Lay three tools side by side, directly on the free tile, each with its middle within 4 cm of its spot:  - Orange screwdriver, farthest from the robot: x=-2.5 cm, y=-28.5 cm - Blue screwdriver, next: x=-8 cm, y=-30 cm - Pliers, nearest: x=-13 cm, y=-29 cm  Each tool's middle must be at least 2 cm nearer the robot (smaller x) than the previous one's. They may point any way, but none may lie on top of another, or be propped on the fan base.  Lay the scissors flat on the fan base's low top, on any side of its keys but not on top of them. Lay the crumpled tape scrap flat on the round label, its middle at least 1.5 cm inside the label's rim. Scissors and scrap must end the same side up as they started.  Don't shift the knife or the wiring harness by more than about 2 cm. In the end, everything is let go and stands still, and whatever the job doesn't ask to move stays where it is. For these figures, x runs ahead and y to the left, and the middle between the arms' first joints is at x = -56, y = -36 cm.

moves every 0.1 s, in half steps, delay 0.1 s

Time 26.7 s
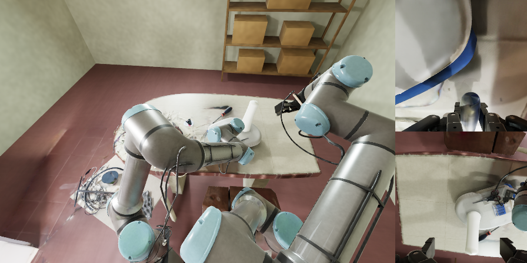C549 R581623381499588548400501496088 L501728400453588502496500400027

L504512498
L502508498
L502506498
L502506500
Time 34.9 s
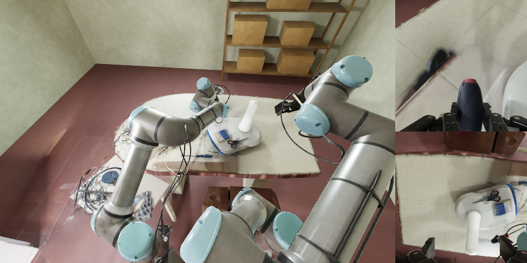C549 R581623381499588548400501496088 L520712478536590523554500416035

L368486318500552498490
L382492309502554498490
L393496301502554500490
L407504294502552500490
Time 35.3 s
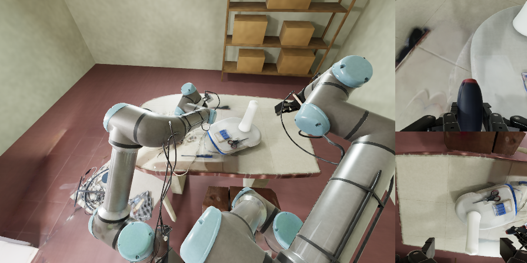C549 R581623381499588548400501496088 L504711456541590514534499406035

L419508290502548500490
L429514287500544500490
L439518285500542500490
L474538325500542498490
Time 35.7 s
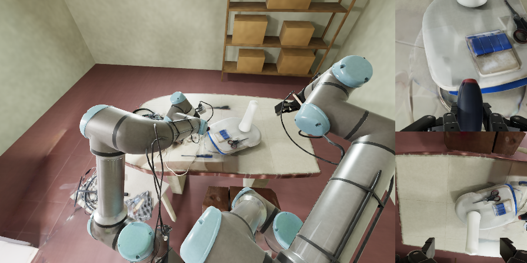C549 R581623381499588548400501496088 L495712431543590506515500401035

L508556364500542498490
L522574413500532498490
L524586451502522500490
L517582475500514500490
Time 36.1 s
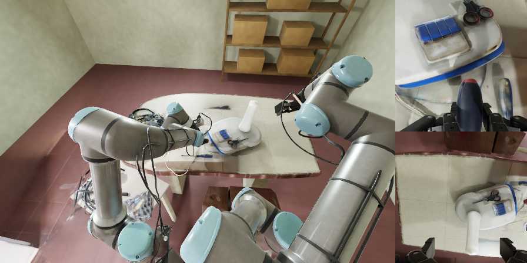C549 R581623381499588548400501496088 L495719416544590499499500400035

L511576486500506500490
L506554492
L502534496
L502518496
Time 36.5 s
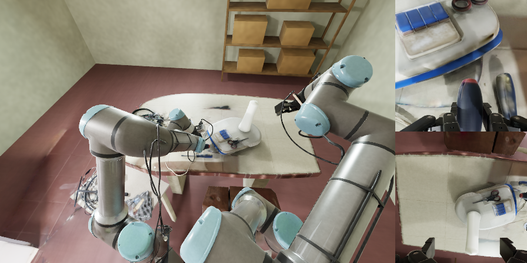C549 R581623381499588548400501496088 L496728414544590498496500400035

L500508498
L500504498
hold
hold
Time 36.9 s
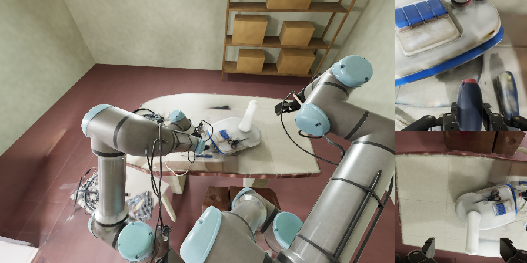C549 R581623381499588548400501496088 L496729414544590498496500400035

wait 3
L500500500500500500514
L500498500500500500514
L500498500500500500514
L500498500500500500514
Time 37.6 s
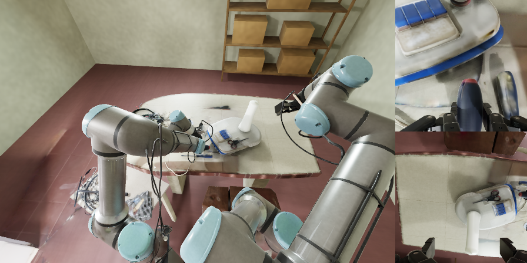C549 R581623381499588548400501496088 L496729414544590498496500400042

L500478500500500500514
L500456500
L492416510
L481382521
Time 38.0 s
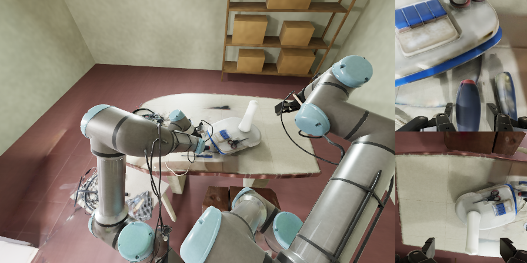C549 R581623381499588548400501496088 L496726414544590498496499400049

L448382552508522508500
L414392582511544517500
L385424607517568527500
L364452624521584533500
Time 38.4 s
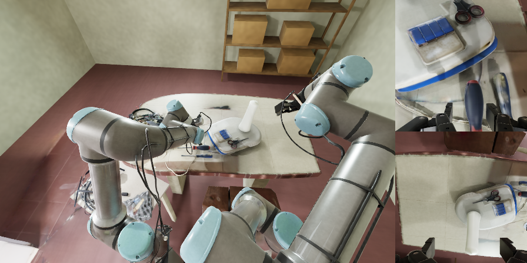C549 R581623381499588548400501496088 L489712421540592496485502401049

L354476632522592537500
L350492633524598539500
L348498637524600541505
L346502639524600541505
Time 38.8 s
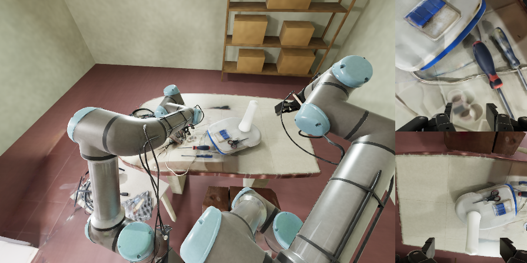C549 R581623381499588548400501496088 L472710437523597494448507415049

L352504636520592537506
L358504630518584535506
L381504609513564527500
L402504588509548520500
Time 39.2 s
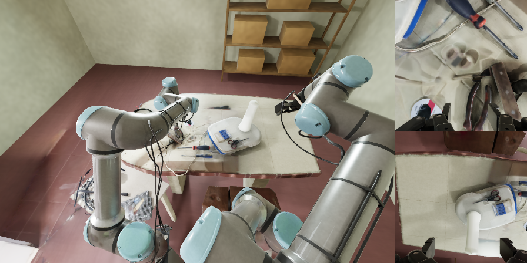C549 R581623381499588548400501496088 L455710453506600497420503441054

L433502559505530512500
L458502536504518508500
L477502519502510504500
L488502509
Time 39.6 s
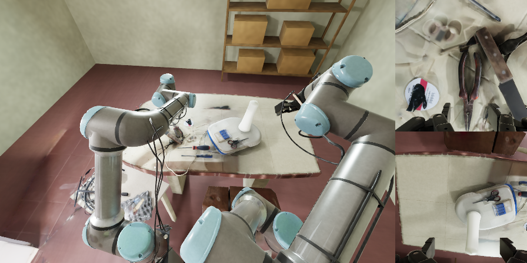C549 R581623381499588548400501496088 L448710460500600500413500451055

L494502506
L496502504
L496502502
hold
